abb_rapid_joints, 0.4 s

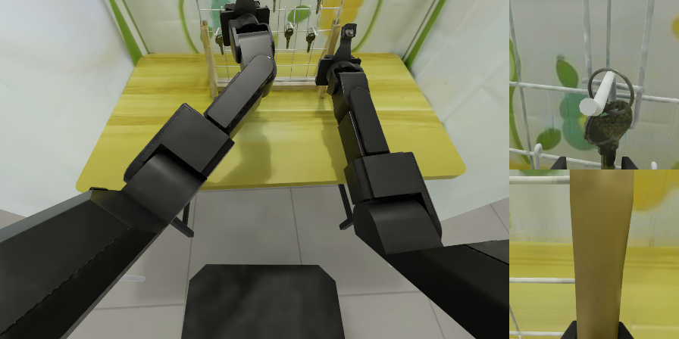R joints -33 3 8 -68 -5 -5 26, 786 -185 104, 97 1 -26, 1 -100 0, 18. L joints 46 4 -39 68 5 49 -25, 782 66 237, 98 22 1, 22 -98 -1, 27. Torso joints 100. Base. Camera 217 23 465, 50 1 -87, 1 -100 -1
T_ROB_R: MoveAbsJ [-33.4,2.5,7.7,-67.9,-5.3,-5.5,25.6], vmax, fine, tool0;
T_ROB_R: g_MoveTo 18.3;
T_ROB_L: MoveAbsJ [45.8,3.9,-38.9,67.7,5.5,48.6,-24.7], vmax, fine, tool0;
T_ROB_L: g_MoveTo 27.2;
Set_torso [100.0];
Set_base [0.0,0.0,0.0];

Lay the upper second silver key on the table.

T_ROB_R: g_MoveTo 13.1;
T_ROB_L: MoveAbsJ [47.9,4.0,-40.6,65.4,9.6,50.1,-23.0], vmax, fine, tool0;
T_ROB_L: g_MoveTo 27.5;
